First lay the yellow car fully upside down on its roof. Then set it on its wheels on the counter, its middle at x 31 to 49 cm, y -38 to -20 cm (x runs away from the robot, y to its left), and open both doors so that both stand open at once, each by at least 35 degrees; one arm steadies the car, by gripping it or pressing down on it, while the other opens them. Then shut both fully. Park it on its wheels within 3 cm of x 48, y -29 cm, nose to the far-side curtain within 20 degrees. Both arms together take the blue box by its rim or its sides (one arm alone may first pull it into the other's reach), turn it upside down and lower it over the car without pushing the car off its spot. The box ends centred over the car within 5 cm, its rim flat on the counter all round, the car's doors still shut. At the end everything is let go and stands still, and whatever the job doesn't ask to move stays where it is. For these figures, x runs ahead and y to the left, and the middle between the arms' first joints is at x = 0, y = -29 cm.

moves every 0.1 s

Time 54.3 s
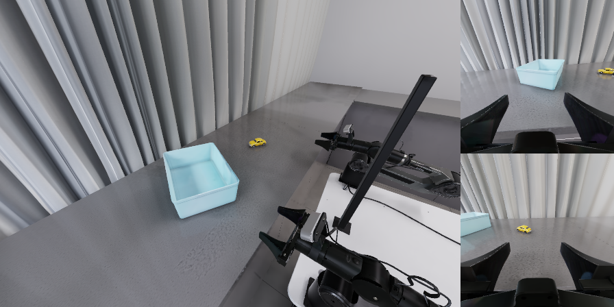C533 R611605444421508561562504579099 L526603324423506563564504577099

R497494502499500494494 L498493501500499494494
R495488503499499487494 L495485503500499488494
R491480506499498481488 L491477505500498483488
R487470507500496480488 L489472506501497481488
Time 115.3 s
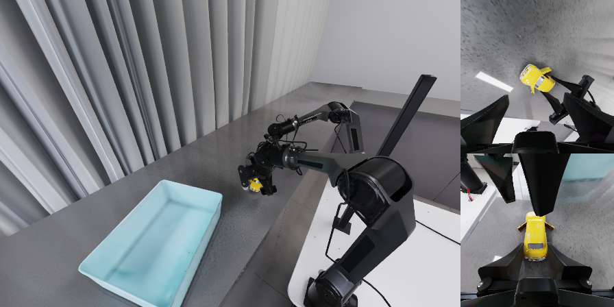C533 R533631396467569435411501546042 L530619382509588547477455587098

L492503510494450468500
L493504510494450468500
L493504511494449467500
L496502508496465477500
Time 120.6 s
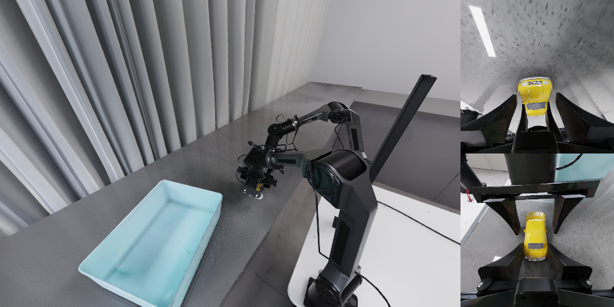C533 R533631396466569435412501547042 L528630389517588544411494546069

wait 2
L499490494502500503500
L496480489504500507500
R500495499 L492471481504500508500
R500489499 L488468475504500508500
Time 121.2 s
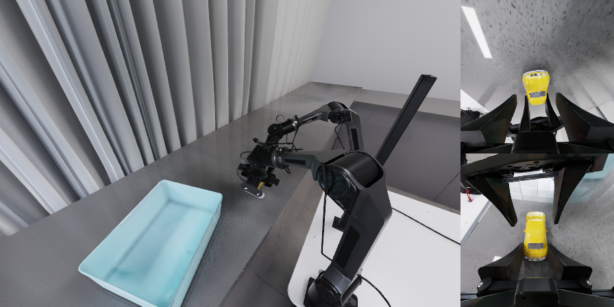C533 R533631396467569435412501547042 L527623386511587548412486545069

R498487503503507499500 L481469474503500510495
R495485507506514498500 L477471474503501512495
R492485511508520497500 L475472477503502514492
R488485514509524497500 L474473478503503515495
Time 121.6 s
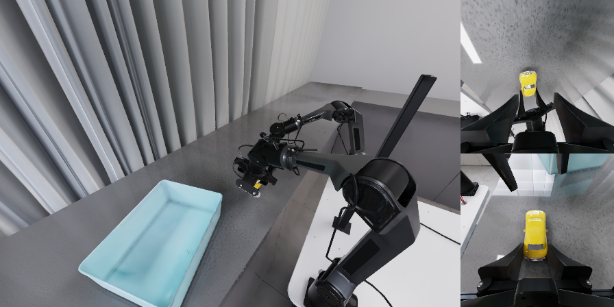C533 R533631396465575443418505557042 L520612379500585553415472545061

R485484517509526498500 L471477482502505514500
R483484520509528499500 L468481486500507514500
R481484522509529500500 L464481489499509515500
R479483524509530500500 L461479490499510516500
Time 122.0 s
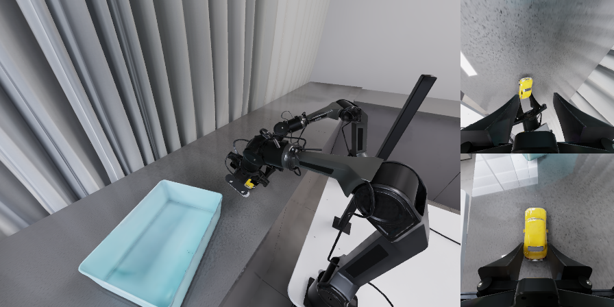C533 R532631397461583459435508576042 L511605374492583555424459551060

R477483527508530501500 L459479488499510517500
R476482530508531501500 L457480487498511517500
R474482533508532503500 L453480483496511518500
R472481533508532504500 L451478480495512519500
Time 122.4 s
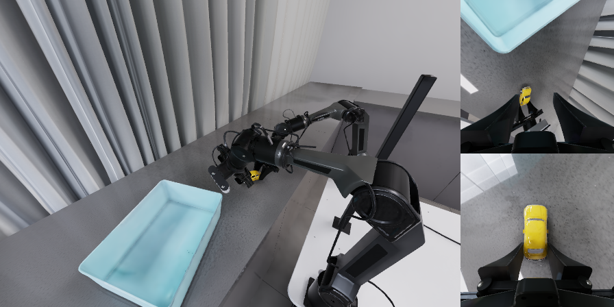C533 R530631401461589477462508592042 L497598369483582555440447560060

R471480531507531506500 L449485474493512519500
R470480530506530507500 L449492469491512519500
R472479529506529508500 L449498462489513519500
R472479528505528508500 L449501458488513519500
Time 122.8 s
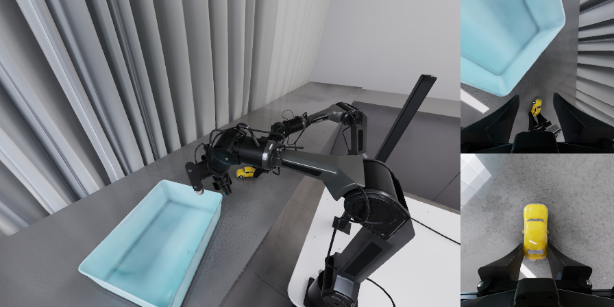C533 R526631406461592494495505600042 L482595358475583551460444572060

R473478527505527510500 L450501453487514519500
R473477528506526511500 L451500449486514519500
R473477528506525511500 L454500445484514518500
R473476528506524512500 L456500443484514517500
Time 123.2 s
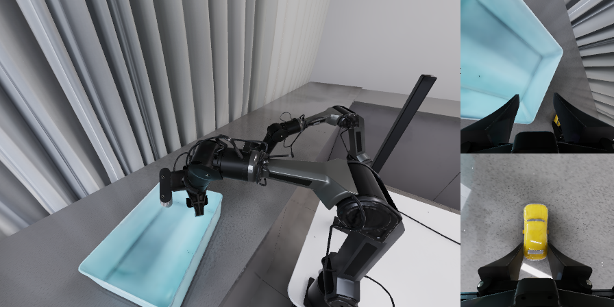C533 R523631410463592508525502597042 L468596342468584543482450585060

R474476528507523512500 L460499441483514516500
R474475527507522513500 L463499439483514515500
R474475527508521513500 L468499439483514513500
R474475528508521513500 L472499440484514512500
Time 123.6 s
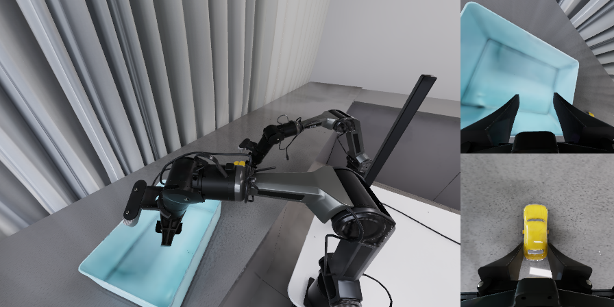C533 R520631413465592520550500587042 L457597322462586534502464593060

R477478524508513512500 L476498442484513511500
R481481521507506511500 L479498444484512511500
R482484518507501510500 L483497446485511509500
R482487518507499510500 L485497448486511508500
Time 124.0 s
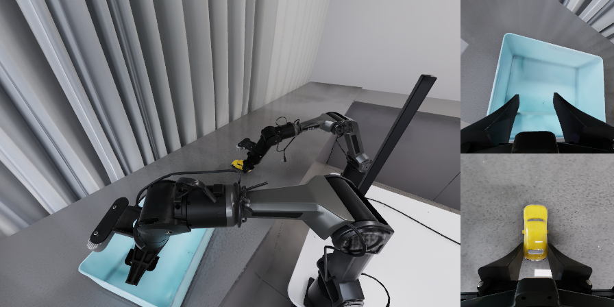C533 R519631414466591525559500581042 L452597304459587526518480596060

R482489518508498509500 L488497451487510507500
R482491518508497509500 L490496453487510507500
R482492518507497509500 L493499455488509506500
R482493518507497509500 L495503457489508505500
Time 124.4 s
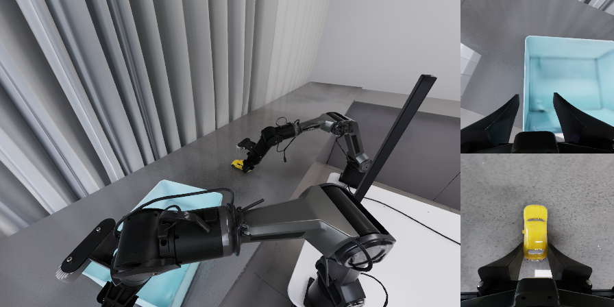C533 R519631414466591525559500580042 L450598289457588520530493595060

R482493518507497509500 L497502471492505503500
R482493518507497509500 L496499484495503503500
R482492518507497509500 L496496494498501503500
R482493518507497509500 L496495496
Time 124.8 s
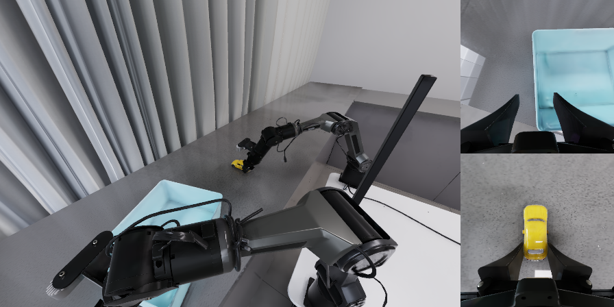C533 R519631414466590526559500580042 L450600285458589518534497594060

R482493518507496508500 L496495496
R482492518507497508500 L496495497
R482493518507497508500 L496495498
R482493518507497508500 L496495498
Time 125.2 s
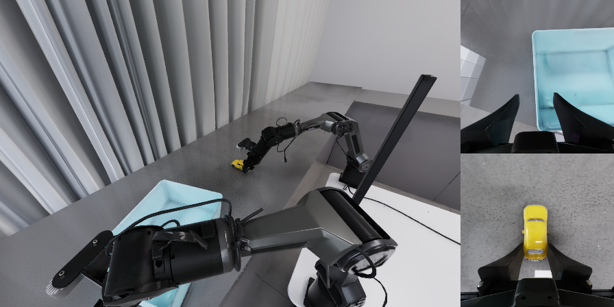C533 R519631414466590526559500580042 L450600284457589517534498594060

R482492518507497508500 L496496499
R482492518507497509500 L497497499
R482492518507497509500 L498498500
R482493518507497508500
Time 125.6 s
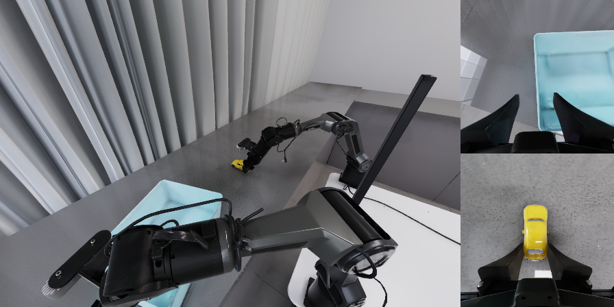C533 R519631414466590526559500580042 L449599284456588517534499594060

R482493518507497508500
R500500500500500500500 L500500500
hold
R499499502
R497499502
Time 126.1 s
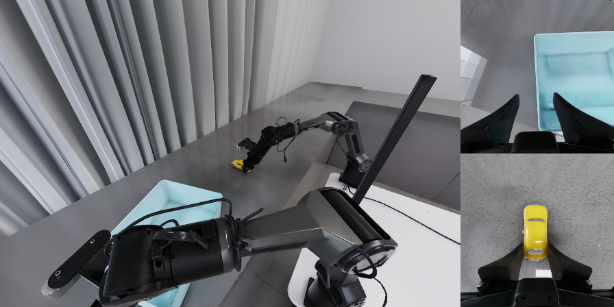C533 R519631414466591525560501580042 L449599284456588517534499594060

R497499504502499501500
R497499504503499501500
R497492503505497503500 L497506504500499499500
R497486503507496504500 L494511508500498499500
R497483504508496507500 L493518507500498499495
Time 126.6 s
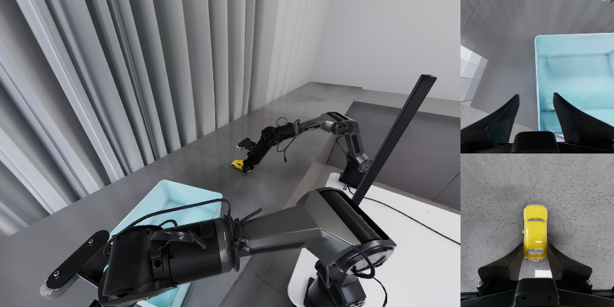C533 R519631414466590525560500580042 L448599284455588517533499594060

R496480505509497509500 L494523507500499498495
R491479510509497510500 L495527505499500498490
R486478514508497510500 L495527505499500498492
R483479517507497508500 L496526505499500499490
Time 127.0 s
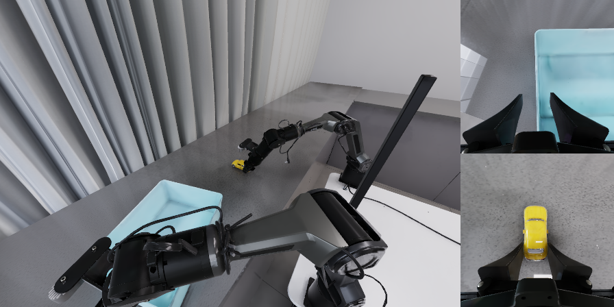C533 R519631414463588529559498580042 L446607285455588516531498595047

R481479519506497508500 L497523505499501499491
R481479520506497508500 L498516504499501499495
R480481521506497508500 L499512505500501499490
R479482521505497508500 L500511505500501499490
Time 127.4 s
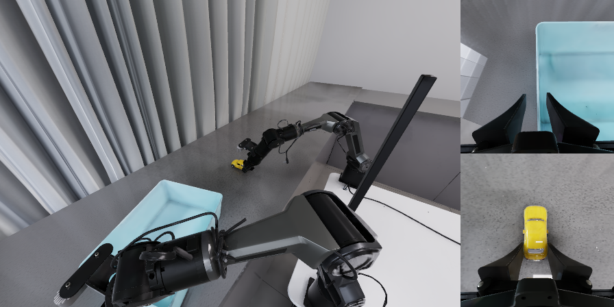C533 R518631415463588530559497581042 L445611285455588516530499595033

R480485520505497508500 L501509505500501499490
R482488519505498508500 L501507505500501499490
R483489518505498508500 L501505505500502499490
R483491518505498508500 L501504505500502499490
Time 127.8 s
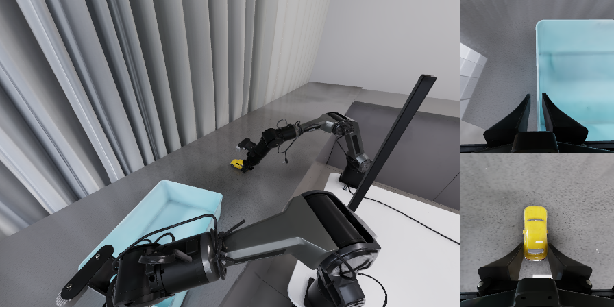C533 R518631415463588530558497581042 L444612285455588516531499595018

R483494518505498508500 L502504505499501498490
R483494518505498508500 L502504505499501498492
R483495518505498508500 L502503504500501499494
R483496518505498508500 L502503501500500499495
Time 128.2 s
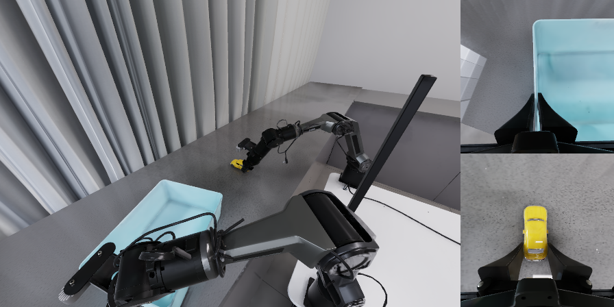C533 R518631415463588530559497581042 L444612287455588516532499595005

R483496518505498508500 L502502500499500499495
R483496518505497508500 L502502500
R483495518505497508500 L502502500
R483496518505497508500 L502502500499501499505
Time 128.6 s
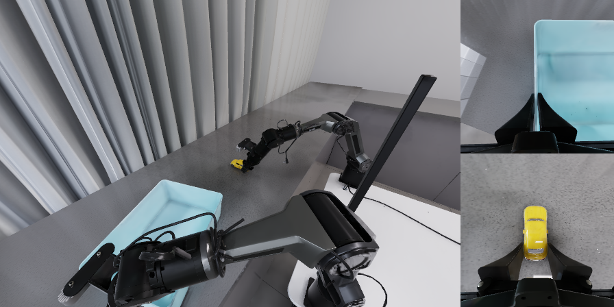C533 R518631415462588530559498581042 L444613287455588516530498595004

R483495518505497507500 L502502500
R483495518505497507500 L502502500
R483495518505498507500 L501502500
R483495518505498507500
R483495518505498507500
R483495518505498507500
R483495518505498507500
R483495518505497507500
R483495518505497507500
R500500500500500500500 L500500500500500500500
hold
R499500502
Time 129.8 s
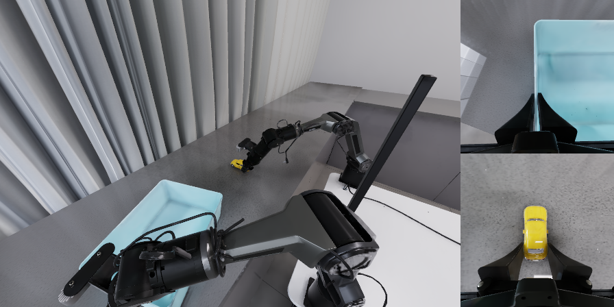C533 R518631415462588529559498581042 L444613287455588516530498595004

R497499502
R497499502
R498491501
R499483500
R499478500
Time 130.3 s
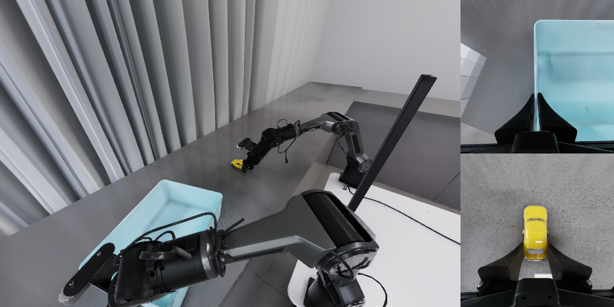C533 R518631415464589528560499580042 L444613287455588516530498595004

R499472501502498502500
R494471505503497503500
R489470508504497505500
R483471511504497507500
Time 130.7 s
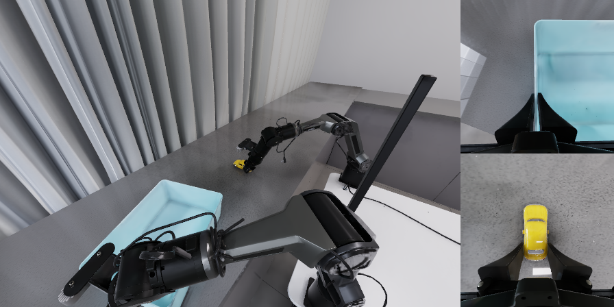C533 R521631414470591528561495579042 L444613287455588516530498595004

R480471514504497509500
R479471516504497509500
R480471515504497510500
R480471515504497510500
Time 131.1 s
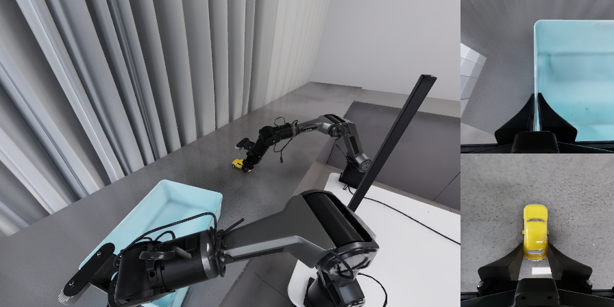C533 R519631415471592528560495580042 L444613287455588516530498595004

R480471516504498510500
R479470518503498510500
R480471517504498510500
R483471515504498510500
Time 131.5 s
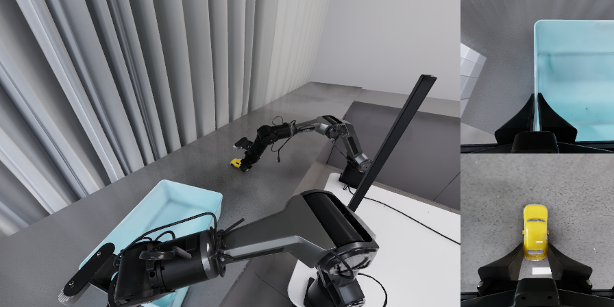C533 R517631416471592527560495580042 L444613287455588516530498595004

R485471513504498510500
R485470513504498510500
R485470513504498510500
R485471513504498510500
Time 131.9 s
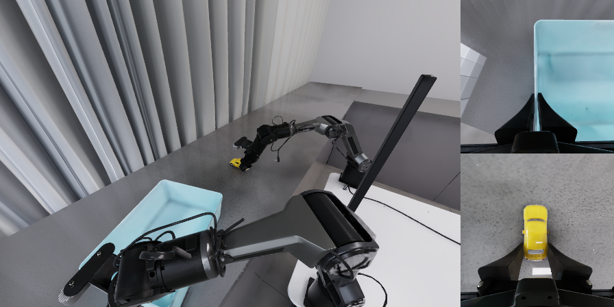C533 R517631417470592527560496580042 L444613287455588516530498595004

R487473511504498509500
R490477507503498507500
R494482504502499505500
R497489501501499503500
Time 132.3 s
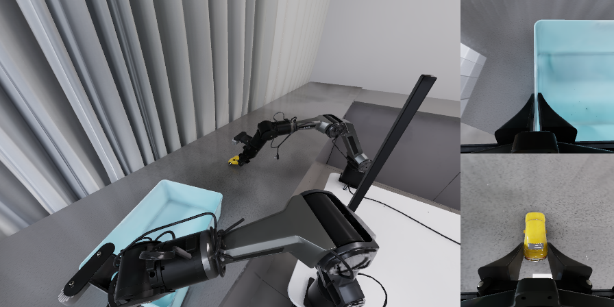C533 R514625420464589530559497581042 L444613287455588516530498595004

R498496499
hold
hold
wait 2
R500507498
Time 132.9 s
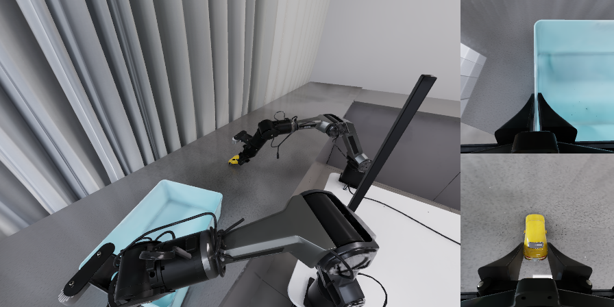C533 R514624420463588530559497581042 L444613287455588516530498595004

R501513498 L501500500500501500500
R502517498
R502518498
R502515499
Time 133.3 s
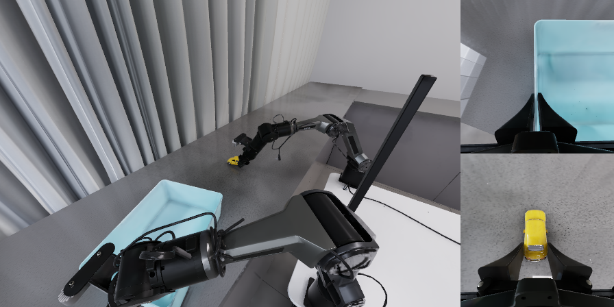C533 R513628420463588530558497581042 L444613287455588516530498595004

R502513499
R503512498
R503510498
R503509498499501499520
